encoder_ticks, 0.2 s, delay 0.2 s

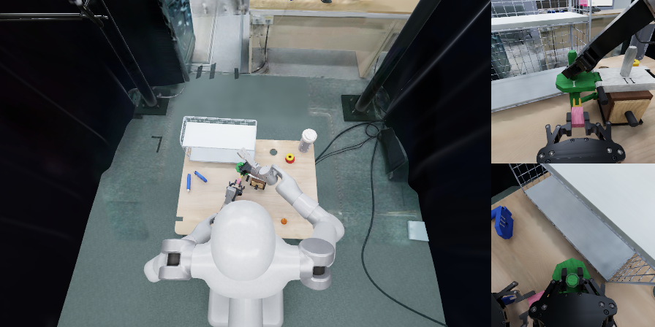R joints 35 22 -58 -82 39 40 2, 499 38 128, 47 53 -71, 76 -65 2, 17. L joints 2 25 53 -83 -22 -16 28, 413 60 82, 92 -29 -25, -30 -95 0, 20. Camera -17 -4 1415, 38 2 -92, 3 -100 -1
2444,2299,1383,1110,2486,2508,2075,17,2074,2335,2653,1103,1793,1869,2366,20

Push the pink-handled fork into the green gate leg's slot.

2444,2299,1383,1110,2486,2508,2075,0,2060,2321,2649,1114,1785,1877,2364,0
